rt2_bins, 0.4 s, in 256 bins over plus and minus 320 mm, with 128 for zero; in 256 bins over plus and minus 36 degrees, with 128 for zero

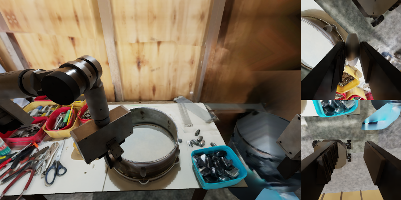R 441 -346 297, 0 0 -100, 0 -100 0, 40. L 513 120 237, 1 -1 -100, -70 71 -1, 22. Base. Camera 253 2 638, 82 1 -57, 0 -100 -1

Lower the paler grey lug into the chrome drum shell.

0 128 128 128 128 128 128 112 128 128 128 128 128 128 255 136 128 128
